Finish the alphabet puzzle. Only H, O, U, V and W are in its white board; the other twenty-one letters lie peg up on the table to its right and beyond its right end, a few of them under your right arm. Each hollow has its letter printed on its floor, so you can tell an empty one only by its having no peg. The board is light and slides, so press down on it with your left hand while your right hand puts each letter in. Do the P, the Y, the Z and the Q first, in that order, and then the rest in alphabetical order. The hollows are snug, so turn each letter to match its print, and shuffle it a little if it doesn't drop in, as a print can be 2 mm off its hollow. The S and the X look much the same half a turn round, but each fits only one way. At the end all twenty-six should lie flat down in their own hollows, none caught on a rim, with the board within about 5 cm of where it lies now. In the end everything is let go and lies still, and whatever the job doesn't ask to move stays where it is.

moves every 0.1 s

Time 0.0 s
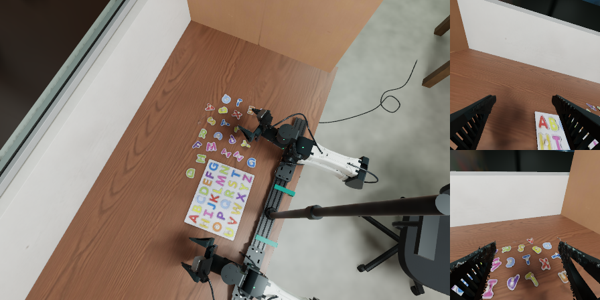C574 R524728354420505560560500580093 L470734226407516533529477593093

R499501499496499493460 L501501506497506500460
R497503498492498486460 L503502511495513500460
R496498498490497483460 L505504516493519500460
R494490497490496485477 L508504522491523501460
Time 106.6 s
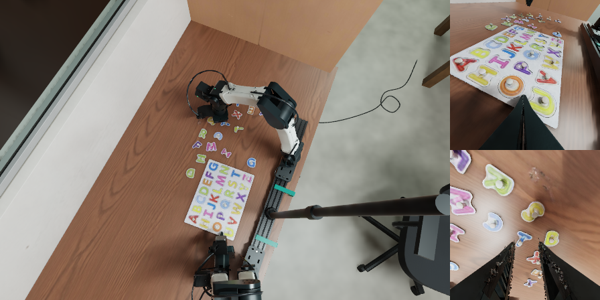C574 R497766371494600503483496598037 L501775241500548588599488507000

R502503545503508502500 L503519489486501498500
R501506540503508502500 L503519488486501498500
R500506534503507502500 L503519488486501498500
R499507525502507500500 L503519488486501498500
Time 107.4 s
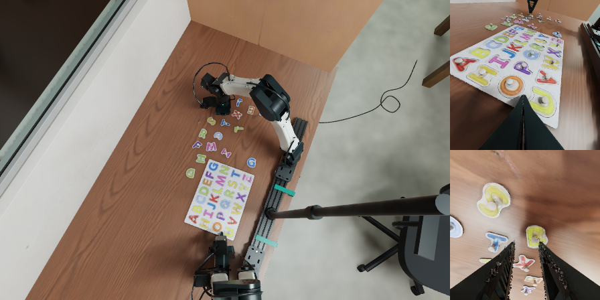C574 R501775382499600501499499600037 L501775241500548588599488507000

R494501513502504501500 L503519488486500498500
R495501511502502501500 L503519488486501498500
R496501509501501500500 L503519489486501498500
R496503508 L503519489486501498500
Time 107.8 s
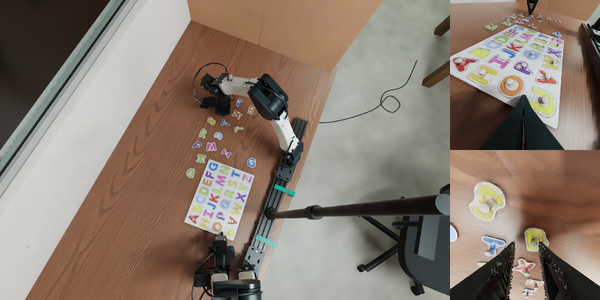C574 R502777382501600499501501600037 L501775241500548588599488507000

R496502509 L503519489486501498500
R495498509 L503519488486501498500
R495497509 L503519488486501498500
R495497509 L503519488486501498500
R495497509 L503519489486501498500
R495497509 L502519489486501498500
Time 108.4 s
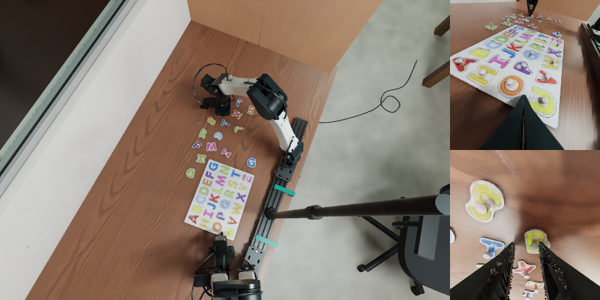C574 R502778383501600499501501600037 L501775241500548588599488507000

R495497509 L503519489486501498500
R496497507 L503519488486501498500
R498498504 L503519488486501498500
R499499502 L503519488486501498500
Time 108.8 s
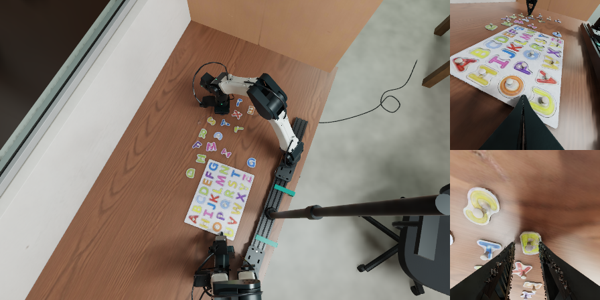C574 R500777384499600500502500600037 L501775241500548588599488507000

L502519489486501498500
L502519489486501498500
L503519488486501498500
L503519488486501498500
R500500500499500499464 L503519489486501498500
R500501500499500499464 L502519489486501498500
R501500499499500499487 L503519488486501498500
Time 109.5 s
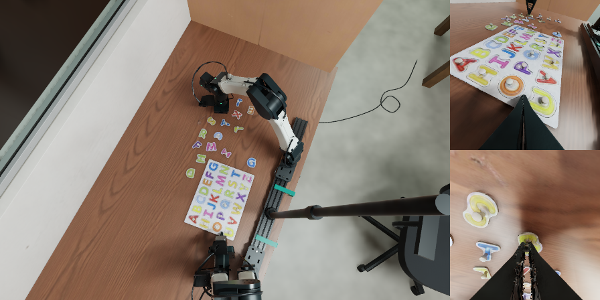C574 R499777385499600501502499600008 L501775241500548588599488507000

R502500499500500499493 L503519488486501498500
R498481502503501504493 L503519488486501498500
R493463505506503508493 L502519489486501498500
R492456502507504509493 L503519489486501498500
R491454498507505509493 L503519489486501498500
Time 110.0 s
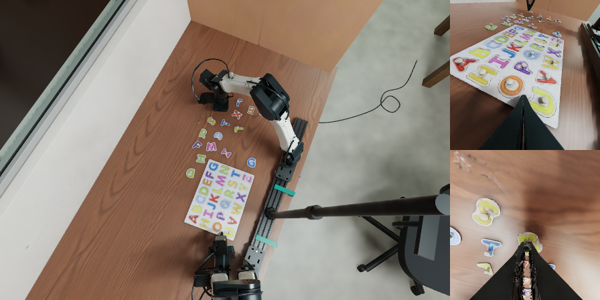C574 R498771386494600505504495600008 L501775241500548588599488507000

R491464483504506506493 L503519488486501498500
R492474470501506503493 L503519488486501498500
R491482458500505502493 L503519488486501498500
R491486452500505502493 L502519489486501498500
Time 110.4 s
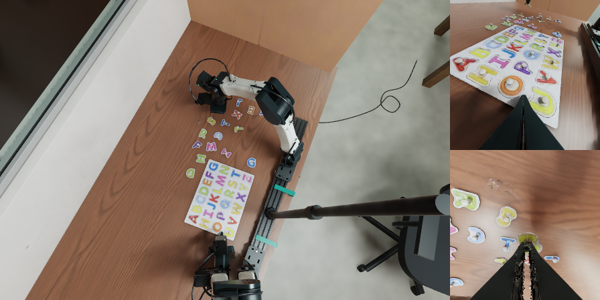C574 R495764379491599507509494599008 L501775241500548588599488507000

R493489456500505502493 L502519489486501498500
R492490456500506502493 L503519488486501498500
R491491457500506503493 L503519488486501498500
R490491455500506503493 L503519488486501498500
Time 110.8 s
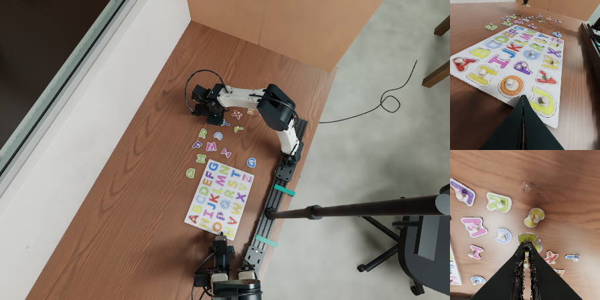C574 R492764364492600505511496599008 L501775241500548588599488507000

R490491455500506504493 L502519489486501498500
R490491455500506504493 L503519489486501498500
R490492455500507504493 L503519489486501498500
R490492455500507504493 L503519488486501498500
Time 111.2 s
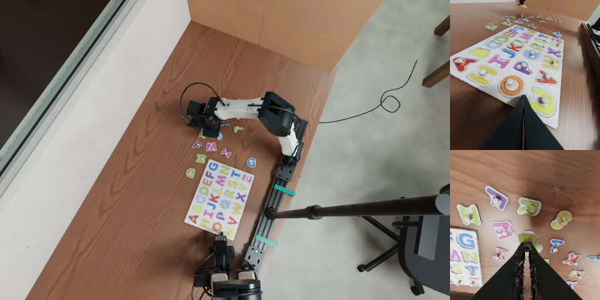C574 R488764350490599504514497599008 L501775241500548588599488507000

R491493455499507504493 L503519488486501498500
R491493455499507504493 L503519488486501498500
R495492470500505504493 L503519489486501498500
R495492469499505503493 L502519489486501498500
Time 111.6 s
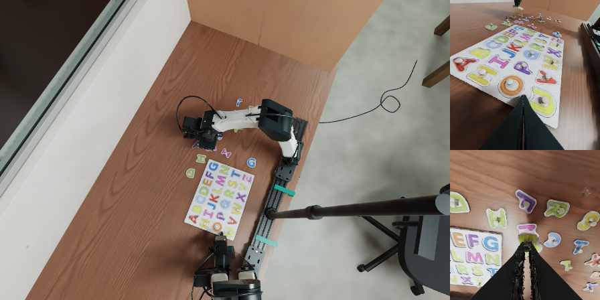C574 R485764337489599503518499598008 L501775241500548588599488507000

R495492466499505503493 L503519488486501498500
R492492456499505503493 L503519488486501498500
R494492468499504503493 L503519488486501498500
R493492469499505503493 L502519489486501498500
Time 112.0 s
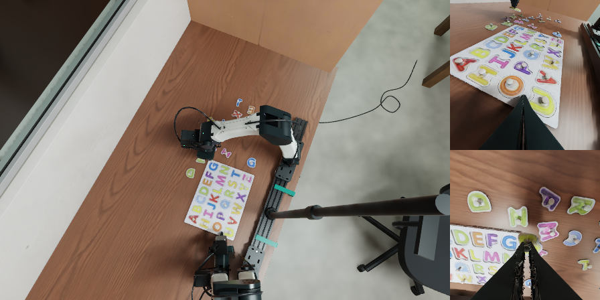C574 R483764326489599502520500598008 L501775241500548588599488507000

R491493466499506502493 L503519489486501498500
R488493457498505502493 L503519489486501498500
R488496453498505500493 L503519488486501498500
R491500455498506499493 L503519488486501498500
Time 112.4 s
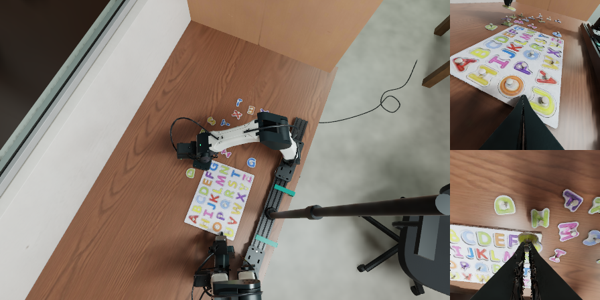C574 R479763313487599501523502597008 L501775241500548588599488507000

R492500455498506499493 L503519488486501498500
R492499455498506499493 L503519489486501498500
R491499454498506499493 L502519489486501498500
R492499455498506498493 L503519489486501498500
